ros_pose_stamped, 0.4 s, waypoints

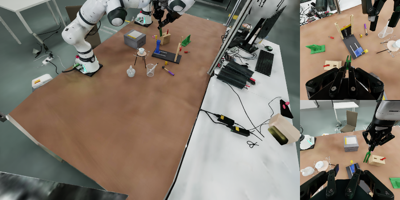R 436 -46 313, -61 13 -79, 20 98 1, 58. L 361 103 277, 34 -11 -93, -37 -93 -3, 10. Camera 860 -1147 876, -22 54 -81, 89 46 7
right_pose: {position: {x: 0.4362, y: -0.0457, z: 0.3131}, orientation: {x: -0.093, y: -0.940, z: -0.035, w: 0.326}}
right_gripper: {position: 0.0580}
left_pose: {position: {x: 0.3608, y: 0.1029, z: 0.2770}, orientation: {x: 0.965, y: -0.189, z: 0.181, w: 0.022}}
left_gripper: {position: 0.0096}

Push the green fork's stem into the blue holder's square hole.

right_pose: {position: {x: 0.4364, y: -0.0457, z: 0.3130}, orientation: {x: -0.093, y: -0.940, z: -0.035, w: 0.326}}
right_gripper: {position: 0.0581}
left_pose: {position: {x: 0.3583, y: 0.0300, z: 0.3007}, orientation: {x: 0.931, y: -0.130, z: 0.340, w: 0.026}}
left_gripper: {position: 0.0000}
